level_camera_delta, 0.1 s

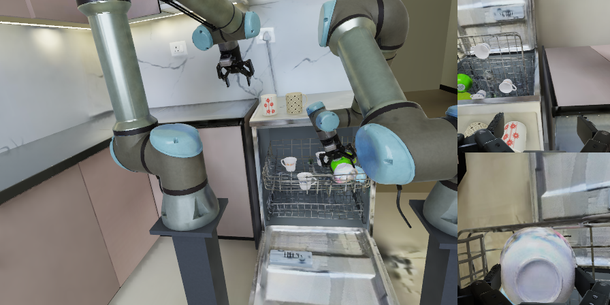R 442 541 1114, 35 93 -9, -88 36 31, 85. L 28 127 1184, 14 91 40, -95 0 32, 87. Camera -315, -4 33 94, 99 13 0

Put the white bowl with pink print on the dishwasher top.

R499486504501500500460 L500500500500500500501
